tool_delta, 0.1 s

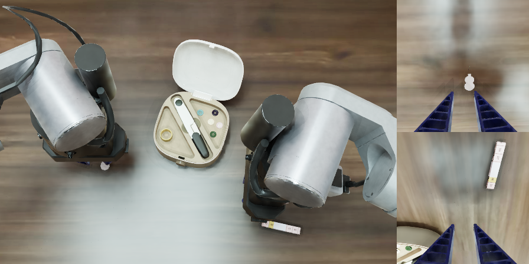R 87 808 144, -8 100 0, -8 -1 -100, 27. L -157 836 199, 0 100 0, 100 0 1, 29. Camera 866, 1 96 28, 100 -1 0

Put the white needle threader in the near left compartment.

R529520505501503506499 L502507509500500500501
